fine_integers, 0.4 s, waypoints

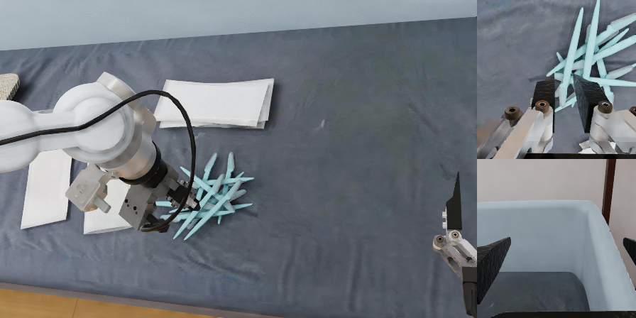R 373 -273 373, 100 3 3, 3 -100 -3, 97. L 425 170 113, 4 -4 -100, 50 87 -2, 17. Camera 149 -199 858, 41 34 -84, 16 -94 -30
37276,-27294,37330,-21613,79,-22224,9740,42471,17038,11338,8008,29888,-446,1731

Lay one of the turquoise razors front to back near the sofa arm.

37276,-27294,37329,-21613,79,-22223,9740,43640,18547,9706,10270,29674,-113,1731
